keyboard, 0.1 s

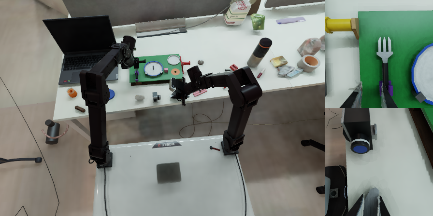R 49 861 525, -72 69 4, 7 2 100, 17. L -190 804 690, -1 91 40, 100 -1 5, 25. Camera 886, -1 89 46, 100 2 0

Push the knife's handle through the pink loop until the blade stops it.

R> a1 r8 w11 e4 x17 L> a12 r2 s9 k1 e1 z16
